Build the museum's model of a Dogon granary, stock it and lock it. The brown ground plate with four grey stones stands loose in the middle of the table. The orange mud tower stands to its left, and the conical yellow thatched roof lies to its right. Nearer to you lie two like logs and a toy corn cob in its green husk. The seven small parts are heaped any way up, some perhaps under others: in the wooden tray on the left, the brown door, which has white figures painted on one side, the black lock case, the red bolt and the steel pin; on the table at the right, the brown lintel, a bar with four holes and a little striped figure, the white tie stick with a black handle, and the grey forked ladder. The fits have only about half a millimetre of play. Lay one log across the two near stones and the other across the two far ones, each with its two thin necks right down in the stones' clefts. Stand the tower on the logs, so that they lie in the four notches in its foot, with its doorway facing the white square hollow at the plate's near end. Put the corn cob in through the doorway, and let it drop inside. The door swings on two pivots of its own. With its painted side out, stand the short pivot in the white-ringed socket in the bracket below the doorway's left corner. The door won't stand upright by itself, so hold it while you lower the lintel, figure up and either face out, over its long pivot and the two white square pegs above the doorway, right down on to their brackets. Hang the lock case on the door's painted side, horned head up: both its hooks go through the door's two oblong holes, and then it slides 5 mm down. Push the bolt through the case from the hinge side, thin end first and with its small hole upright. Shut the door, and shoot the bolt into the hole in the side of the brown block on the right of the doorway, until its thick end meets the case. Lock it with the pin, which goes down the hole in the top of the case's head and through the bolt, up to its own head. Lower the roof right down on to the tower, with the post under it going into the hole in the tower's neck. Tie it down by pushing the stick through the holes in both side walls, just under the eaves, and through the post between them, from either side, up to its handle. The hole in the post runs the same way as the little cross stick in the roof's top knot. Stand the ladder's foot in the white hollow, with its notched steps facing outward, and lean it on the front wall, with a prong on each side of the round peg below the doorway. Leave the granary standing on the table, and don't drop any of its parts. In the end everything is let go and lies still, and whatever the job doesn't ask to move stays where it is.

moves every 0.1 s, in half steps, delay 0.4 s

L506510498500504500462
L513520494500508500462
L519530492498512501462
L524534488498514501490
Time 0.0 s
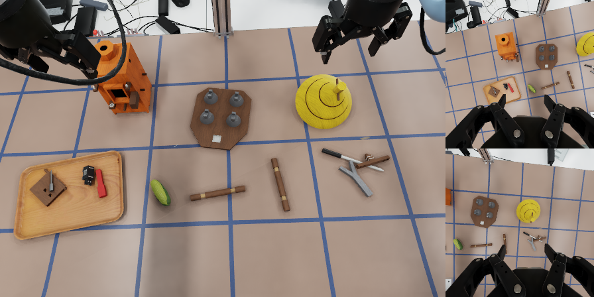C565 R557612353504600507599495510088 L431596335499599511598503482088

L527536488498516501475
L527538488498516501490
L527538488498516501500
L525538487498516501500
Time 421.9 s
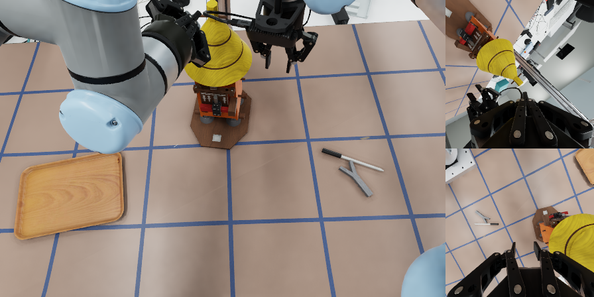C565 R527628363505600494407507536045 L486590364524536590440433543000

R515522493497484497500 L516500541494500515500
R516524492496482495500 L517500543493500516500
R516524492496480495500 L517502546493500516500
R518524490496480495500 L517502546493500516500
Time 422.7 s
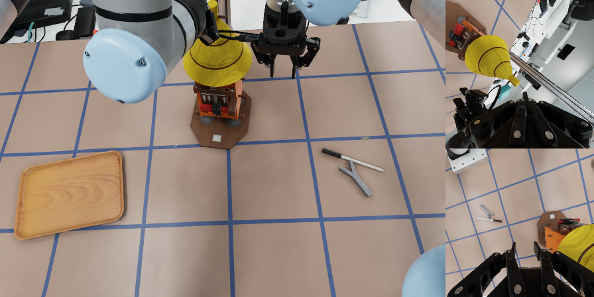C565 R530633361509599492403510523045 L489588374519544588448429547000

R518528490495480497500 L513534531495500512500
R518530490495478497500 L513538531495500512500
R518528490495480497500 L512536529495500512500
R521530490493478495500 L508528522496500508500
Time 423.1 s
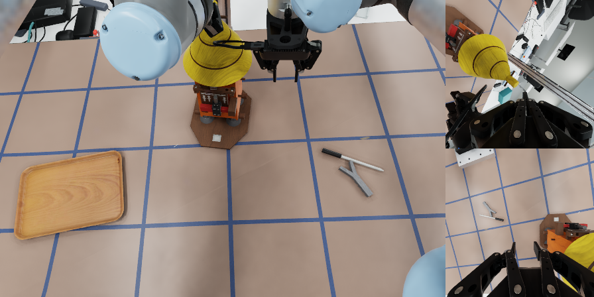C565 R532635361511599492402512515045 L491589378516547587452427548000

R522534489493474495500 L506518513498500507500
R525538487492472494500 L504512507
R525542487492470494500 L504506505
R527544485491470495500 L503504503
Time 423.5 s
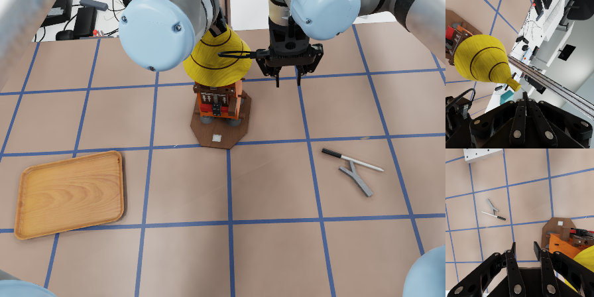C565 R534638360513599491401514506045 L492593382514549586456426550000

R527544485491468495500
R527546485491468495500
R527546485491468495500
R527546485489470493500
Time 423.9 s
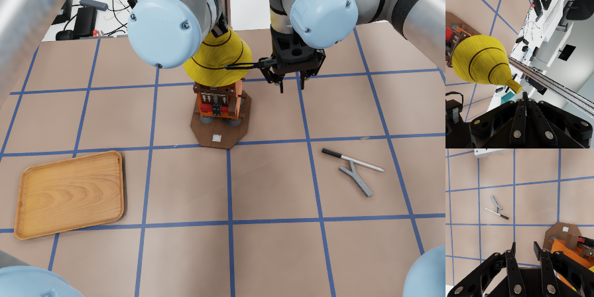C565 R536642358517598490401516495045 L493595383513550586457425550000

R527546485488470495500
R527548485488470495500
R527546485488470495500
R527548485488470495500
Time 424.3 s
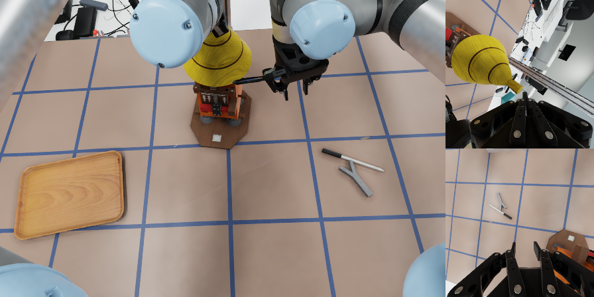C565 R539647357520597489403518481045 L493595383513550586458425550000

R527546485488468495500
R527548485488468495500
R527546485488468495500
R528546484488470495500
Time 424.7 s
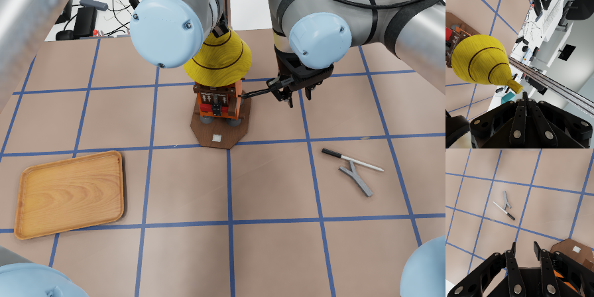C565 R542651355524596488407519468045 L493595383513550586458425550000

R528546484486470496500
R528548484486470496500
R527548483486470496500
R520538486490478498500
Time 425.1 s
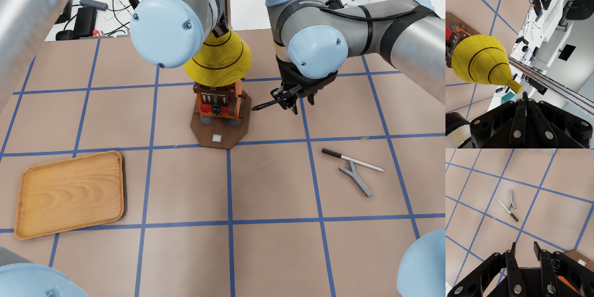C565 R545656354527595487412519456045 L493595383513550586458425550000

R520538486490478498500
R520538486490476498500
R524540485487474497500
R526544484486472496500
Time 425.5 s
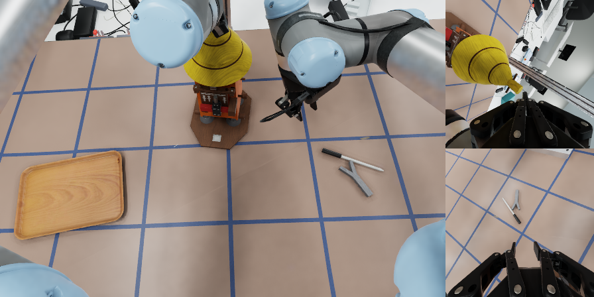C565 R548661352531594486419518444045 L493595383513550586458425551000

R520536486489478496500
R521536485487478497500
R521538485487478497500
R523540484486476496500
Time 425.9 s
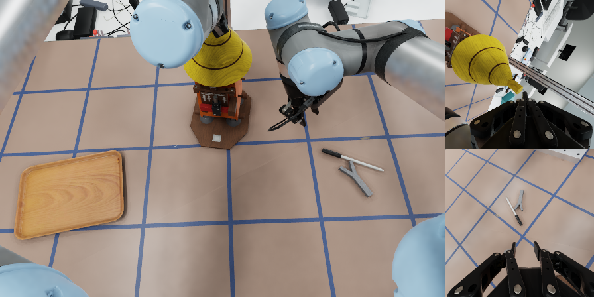C565 R551665351533593485425516436045 L493596383513550585458425551000

R524542482486474496500
R520536486487478497500
R520534486487480497500
R518532487489480499500
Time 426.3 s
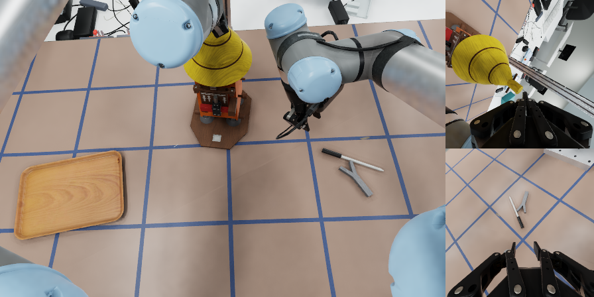C565 R553669349536592484432514428045 L493595383513550585458425551000

R520532486489480499500
R517532486489480499500
R517532486490482498500
R515530487490484498500
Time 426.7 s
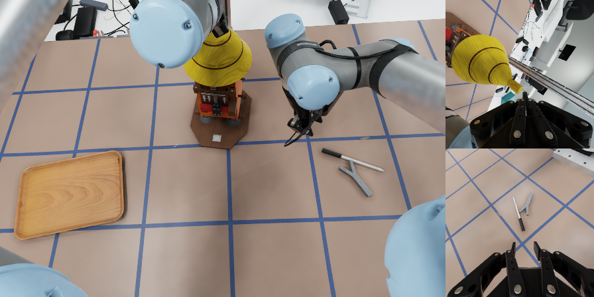C565 R556673348538591483440511421045 L493595383513550586458425551000

R514526488490486498500
R512524490492488499500
R512522490492490499500
R512520490493490498500
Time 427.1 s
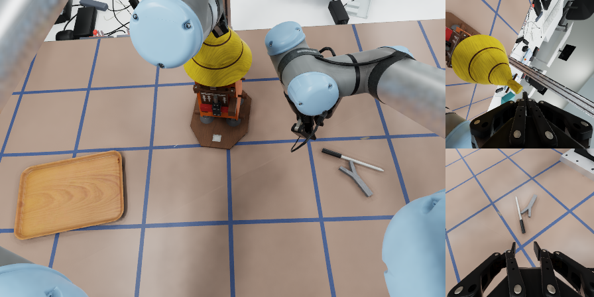C565 R557676347540590483446508416045 L493595383513550586458425551000

R511518491493490498500
R511518491493490498500
R508516491494492499500
R508516491494492499500
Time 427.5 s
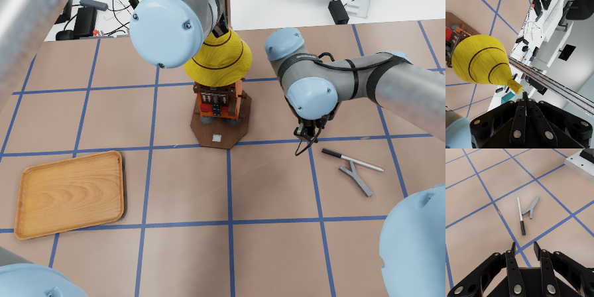C565 R559678346541589482451506413045 L493595383513550586458425551000

R506516492494494499500
R506514492494494499500
R508514494496494498500
R508512494496494498500
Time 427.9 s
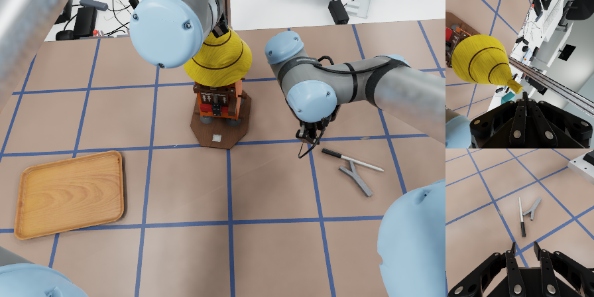C565 R560680345543589482454504411045 L493595383513550586458425551000

R506512495497496500500
R505512493497496500500
R505512493497496500500
R505512493494496499500
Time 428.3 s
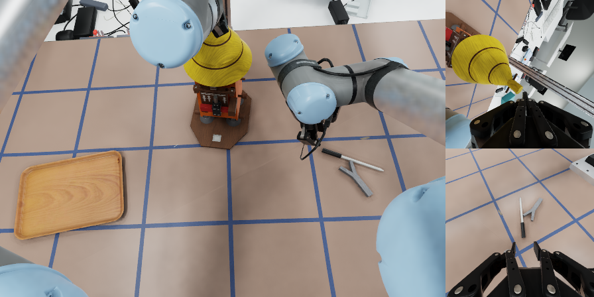C565 R561681345543588482457503410045 L493595383513550586458425551000

R505512493494496499500
R505512493494496499500
R506512492494496499500
R506510495
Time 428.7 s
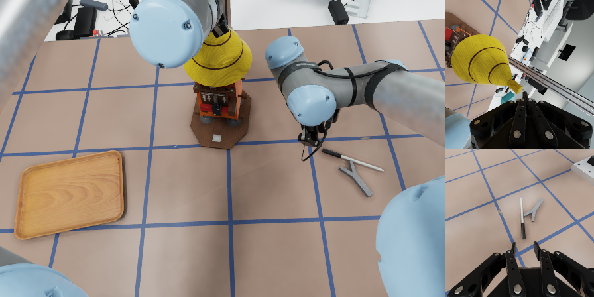C565 R561682344544588482458502409045 L493595383513550586458425551000

R506510495
R503508495
R503506495
R502506496
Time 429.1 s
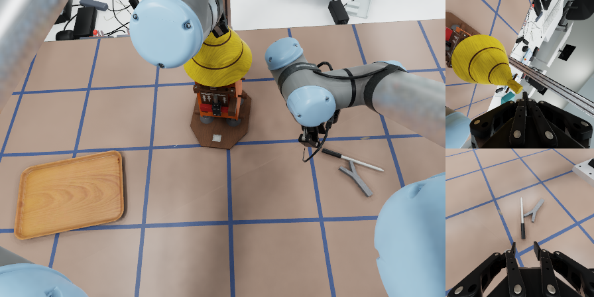C565 R561683344544588481460501408045 L493595383513550586458425551000

R502506496
R502506496
R500504497
hold
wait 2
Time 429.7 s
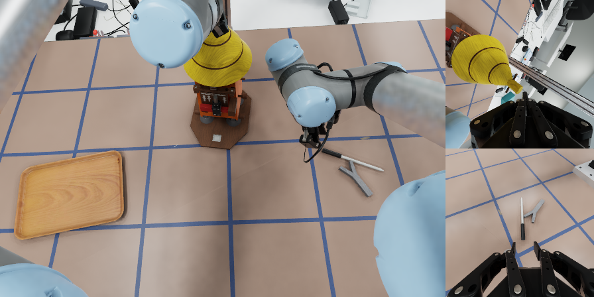C565 R562683343544588481461500408045 L493595383513550586458425551000

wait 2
R507510499501498502484
R512520498501500502484
R517530496501500502484
R520536493
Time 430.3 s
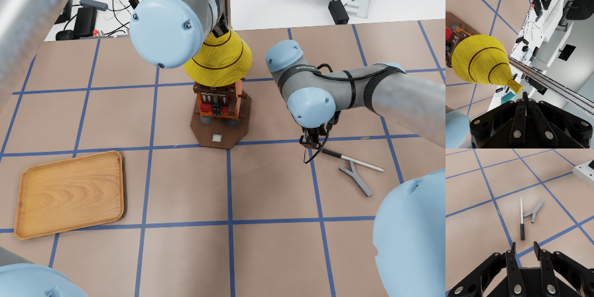C565 R562684343545587480461499408045 L493595383513550586458425551000

R520536493501500502500
R520538493
R520540493
R520542493
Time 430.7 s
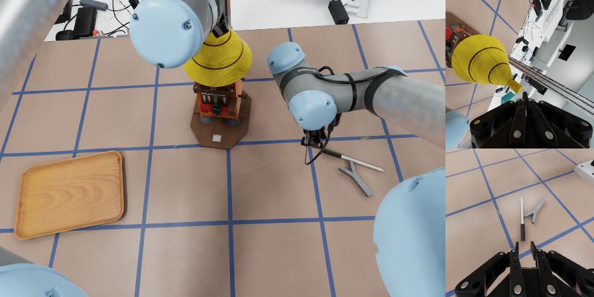C565 R563686343544588481461500408030 L493595383513550586458425551000

R518534493
R516532494
R515530493
R512522495
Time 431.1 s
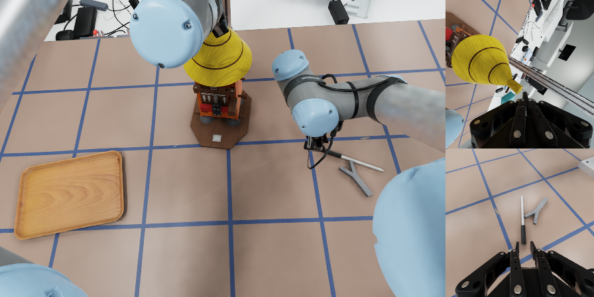C565 R565690342544588481461500408029 L493595383513550586458425551000

R507514496
R504508499
R503504500
R503502500501500502471
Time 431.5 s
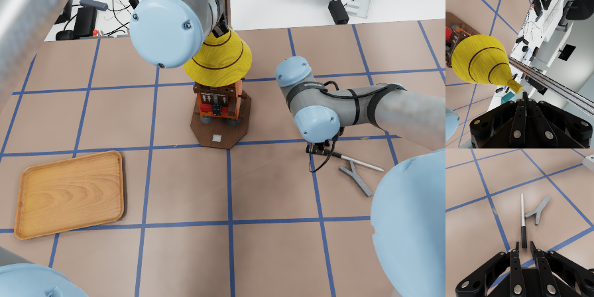C565 R567694341544588481461500408029 L493595383513550586458425551000

R503502500501500502471
R500500500501500502471
hold
R498498501500500500486
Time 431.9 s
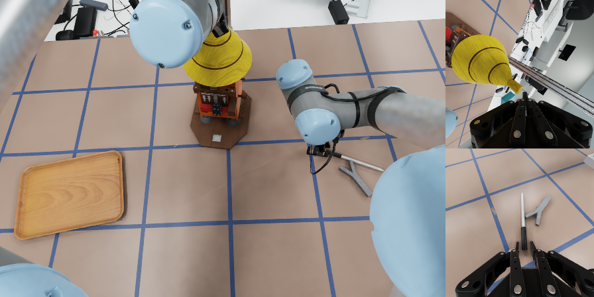C565 R568696341544588481461500408029 L493595383513550586458425551000

R498498501500500500488
R500498500500500500488
R500498500500500500488
hold
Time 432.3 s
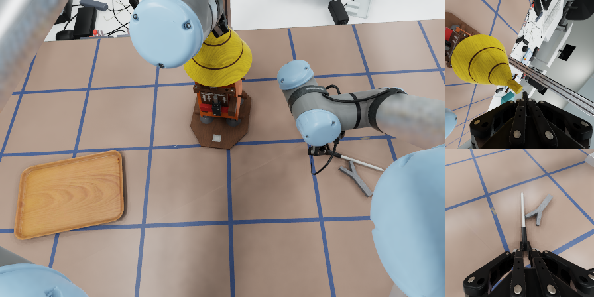C565 R568696341543588482461500408013 L493595383513550586458425551000

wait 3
R500474500
R501450502
R500426500
R500410500
R500428500
R500450500
R500472500
R500486500
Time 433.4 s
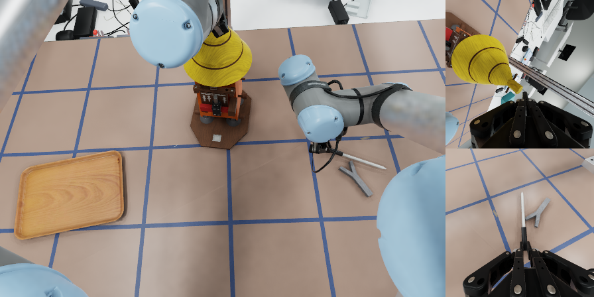C565 R568691341543588481461500408013 L493595383513550586458425551000

R500494500
hold
hold
hold
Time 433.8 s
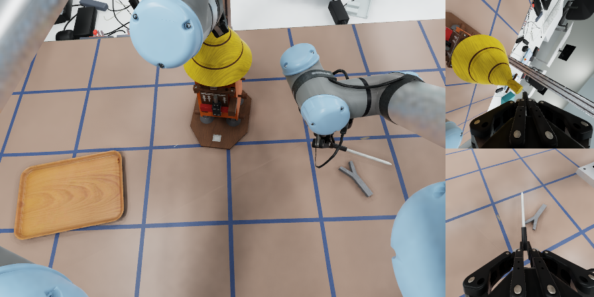C565 R568684341543588481461500408013 L493595383513550586458425551000

hold
R497494505507516502490 L499502498
R495488512511530504490 L499506498
R491480518518544506490 L499508498
